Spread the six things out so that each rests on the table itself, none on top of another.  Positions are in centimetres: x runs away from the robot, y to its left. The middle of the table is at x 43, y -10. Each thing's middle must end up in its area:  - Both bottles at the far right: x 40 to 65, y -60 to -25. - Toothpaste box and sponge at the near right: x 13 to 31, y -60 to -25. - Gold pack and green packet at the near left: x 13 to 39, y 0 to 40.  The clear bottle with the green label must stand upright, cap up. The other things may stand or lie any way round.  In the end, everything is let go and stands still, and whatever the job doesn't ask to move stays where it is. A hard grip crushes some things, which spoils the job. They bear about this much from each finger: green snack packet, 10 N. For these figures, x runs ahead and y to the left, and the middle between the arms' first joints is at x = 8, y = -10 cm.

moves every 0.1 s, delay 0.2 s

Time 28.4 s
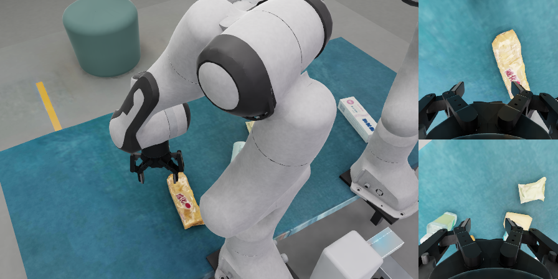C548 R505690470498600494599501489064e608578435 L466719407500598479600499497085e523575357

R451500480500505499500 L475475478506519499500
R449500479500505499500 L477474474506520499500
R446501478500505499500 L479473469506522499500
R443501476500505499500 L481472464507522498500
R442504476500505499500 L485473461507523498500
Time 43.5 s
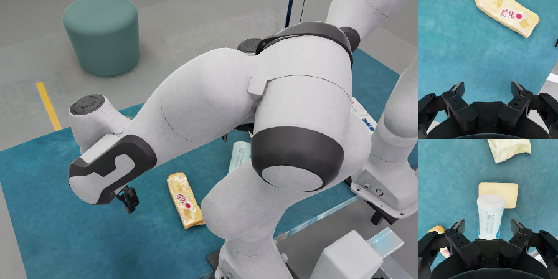C548 R527711435497600497597502476085e619575422 L445706383501600499576499435085e531578334

R500509485
R500508485
R499508484
R498507484
R498507485
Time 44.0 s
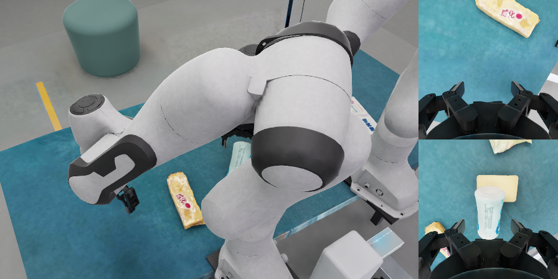C548 R527712431498600497597501474085e617575422 L445706383501600499576499435085e531578334

R498507488
R498506491
R499506494
R499506495
R499506495
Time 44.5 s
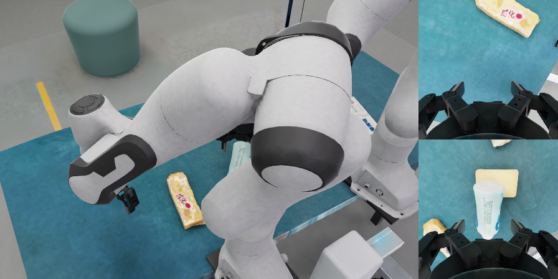C548 R526713428498600497597501474085e617575422 L445706383501600499576499435085e531578334

R499506495
R499506495
R499505495
R499505496
R499503497
R499502498
hold
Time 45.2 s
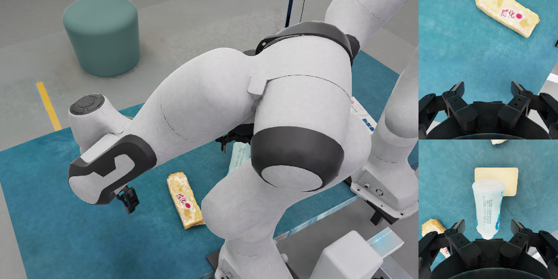C548 R526714427498600496596501473085e616575422 L445706383501600499576499435085e531578334

hold
hold
hold
hold
hold
hold
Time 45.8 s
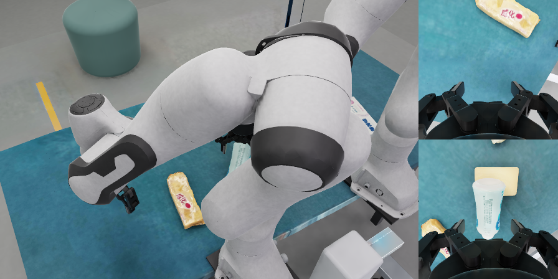C548 R526714427499600496596500473085e615576422 L445706383501600499576499435085e531578334

hold
hold
R501508500
R501516500
R501530499
R501542499
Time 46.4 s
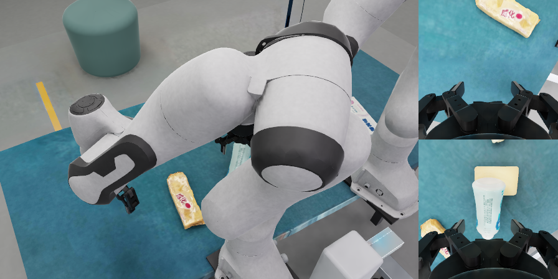C548 R526715427499600497596500473085e614576423 L445706383501600499576499435085e531578334

R502547499
R503548500
R503534502
R502521503
R500508503
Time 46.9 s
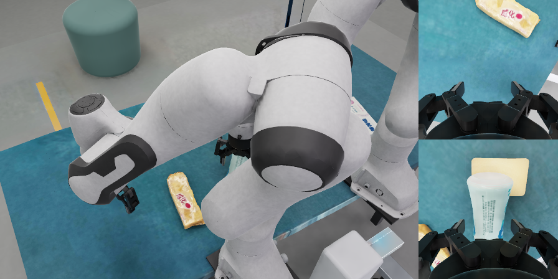C548 R526727425499600497596501474085e604579430 L445706383501600499576499435085e531578334

R497500503
R497498504501501501460
R498498504501501501460
R500498505501501501460
R501499505501500501460
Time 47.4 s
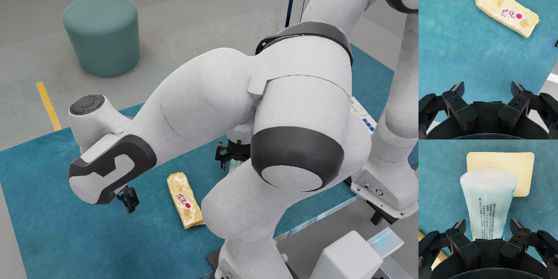C548 R526731425499600496596500473077e600581433 L445706383501600499576499435085e531578334

R501499505501500500460
R501500505501500500460
R502492506501499500460
R503483506500497500460
R508471511499495501460
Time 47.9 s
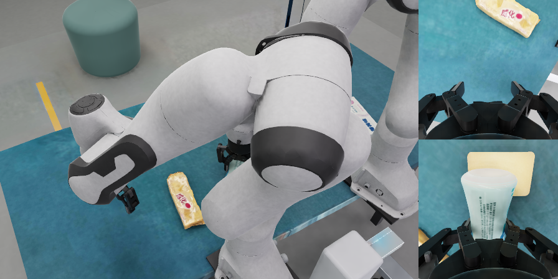C548 R526731425499600496596500473056e600581433 L445706383501600499576499435085e531578334

R513458517498493501490
R521452527499491501490
R529451534500490501490
R537456538501490501490
R541462539500490501490
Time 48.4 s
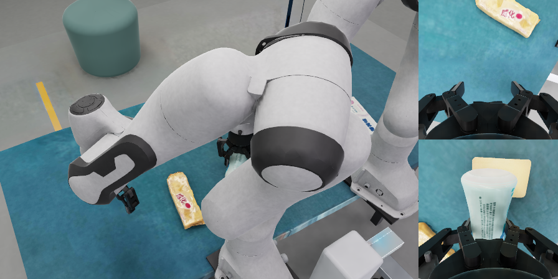C548 R526724427498600491597500478056e606578430 L445706383501600499576499435085e531578334

R543469540500490501490 L503501508500502500500e497501496
R544473541499490501490 L507502515500504500500e495501497
R543478540498491501490 L514505527500508500500
R542480539497491502490 L519507536501511500500
R541483538496491502490 L524509541501513500500
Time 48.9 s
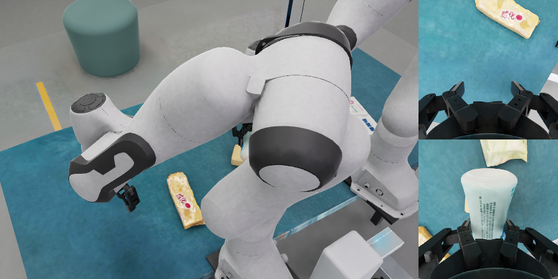C548 R539715442500599489599499489056e621575421 L446706386501600499574499433085e530578335

R541484537496490502490 L527511543501513500500
R540485536496490502490 L528512544502513500500
R540485535496490502490 L529513544502513500500
R539485534496490502490 L531513543502513500500
R540486534496490502490 L532513542502513500500
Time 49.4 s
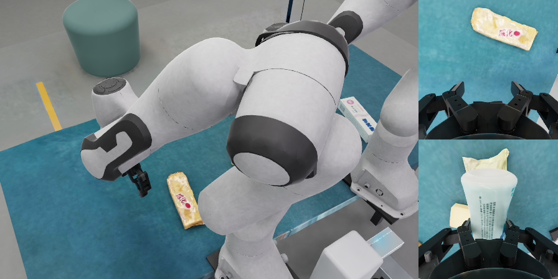C548 R551714455501599486600499498056e627574420 L454708398500600497563497422085e527578336

R540486535496490501490 L533512541503513500500
R540486535496490501490 L534512540503512499500
R539487534496490501490 L535512538503512499500
R538486534496490501490 L536513537503512499500
R537486533496490501490 L537513535503513500500
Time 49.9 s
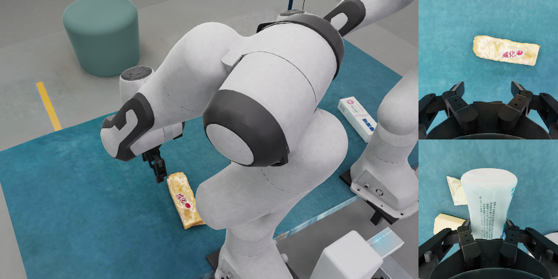C548 R566713469503598481600499509056e631574421 L467711414500600497547497412085e523576341

R535485534496489502490 L539513534502513500500
R534485535495489502490 L540513532502513500500
R534486535495489501490 L541513531502512499500
R534488536495490501490 L542513529503512499500
R533491536494490500490 L543513527503512499500
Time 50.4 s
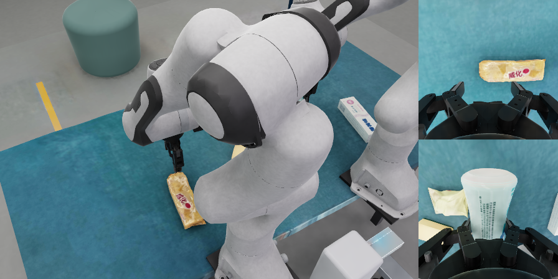C548 R578712481505598479598499518056e632574424 L479714425499600497532497405085e520576347

R533495536494490500490 L543512524502513499500
R533499536494489500490 L544512523502513499500
R532504535494489500490 L545512521502513499500
R532507535494489500490 L545512520503513499500
R530514533493490500490 L546512518502513499500
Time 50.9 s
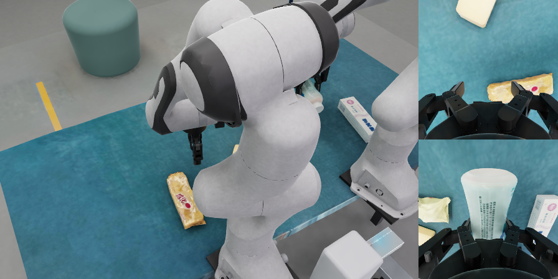C548 R590712494508597477596499528056e631574429 L495717433499600497516497401085e520575354

R528519531493490500490 L546512517502513499500
R523526528494490500490 L546512515502513499500
R519533525495490500490 L546512515502513499500
R513535520496490500490 L546511513502513499500
R509533515496491500490 L544510513502512499500
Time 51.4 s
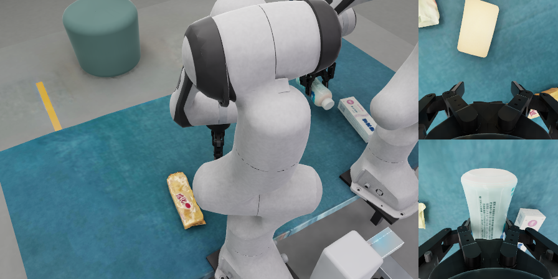C548 R601719504512595472593499538056e626576442 L512721439499600498499498400085e521575361

R505523511497493501490 L532508511502509499500
R502514509498494501490 L527507510502508499500
R501507508499495502490 L522506509502507499500
R501502507500496502490 L521505508502507499500
R500500506500497502490 L520505507502506499500
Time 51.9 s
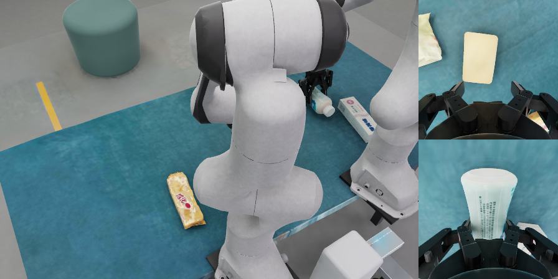C548 R604732507517594469590499544056e619581454 L526724441499600498485498401085e524575366

R500498505500497502490 L515504507502505499500
R500498505500497502490 L512504506502504498500
R500498505500497502490 L510503506502503498500
R500499504500498502490 L510503506502503498500
R500500504500498502490 L510503506503504499500
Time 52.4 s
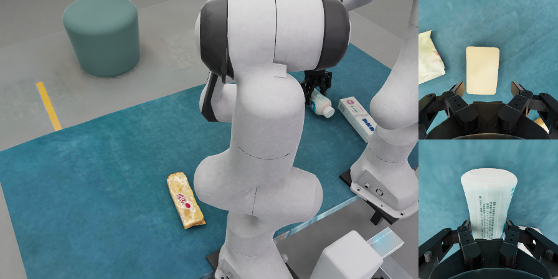C548 R604733507517593469589499546056e618582456 L533725442499600498480497402085e525575369

R500501504500498502490 L510503506503504499500
R500502504500498502490 L509503505502504499500
R500502504500498502490 L506502505502503499500
R500502504500498502490 L504502505502502499500
R500502504500498502490 L502501505
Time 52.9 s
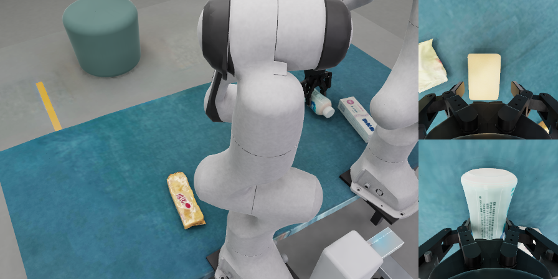C548 R604733507517593469589499546056e618582457 L536725442499600498476498403085e526576370

R500502504500498502490 L501501505
R500501504 L501501505
R500501503 L501501505
R500501503 L501501504
R500501503 L501501503
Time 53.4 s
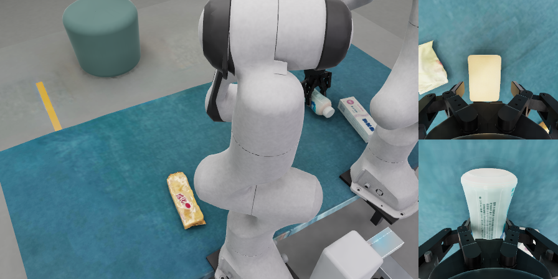C548 R604734507517594469588499547056e618582457 L537725443499600498476498403085e526576370

R500501503 L500501502
R500501503
R500501503
R500501503
R502493504502499503530 L500505501
R503485504504500504530 L500510501
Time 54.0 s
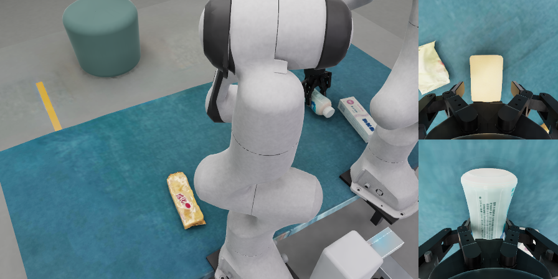C548 R604734507517594469588499547056e618582456 L537726443499600499476499403085e527576371

R510473505507500505530 L499521500
R517461502509501506522 L499530500
R525452498511500507514 L499534500
R531449494512500508506 L499535500
R535450490512500508500 L499525501
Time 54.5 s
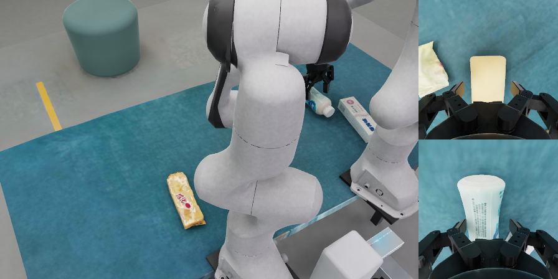C548 R606730512514596475588500547082e621580453 L537730444500600501475501403085e528577376

R536453488512500508500 L500515502
R536457488512500508500 L500506503500501500460
R535459488513500508500 L501501503500501500460
R531465488511499508500 L501499502501501500460
R526470487510499507500 L500499501501501500460
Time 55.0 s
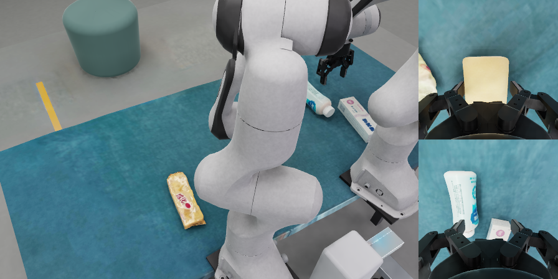C548 R619714515506599489588500547085e633575435 L537738443499600499475499403076e532580386

R515480485507499505500 L500499501500501500460
R506489485504499503500 L500499501500501500460
R500495485 L504492502500496500460
R498499486 L508485503500491500490
R499500487 L520480506500483500490
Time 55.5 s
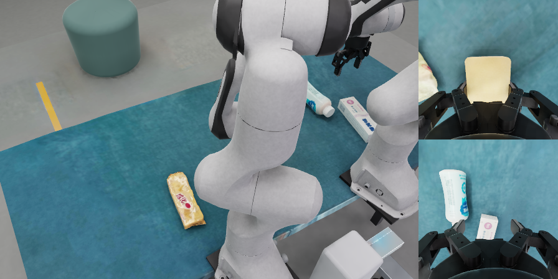C548 R627706516501600499588500547085e640574422 L537738444499600500475499403065e532580386

R499500488 L530476508500477500490
R499499488 L538477509500474500490
R499499488 L542480509500472500490
R499499488 L543484508499472500490
R499499488 L543488508499471500490
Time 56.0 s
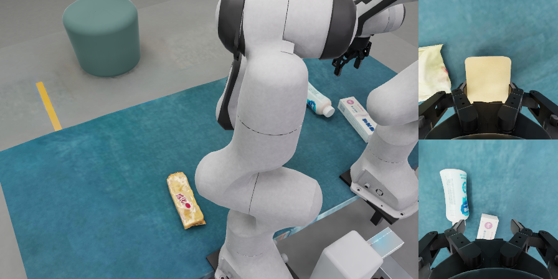C548 R627706515500600499588500547085e640574421 L546734447500600501497501400065e533579384

R499499488 L542490509498471500490
R499499489 L541493510498471501490
R499498492 L541497511498471501490
R499498495 L541500511498470501490
R500499498 L541502512498470502490
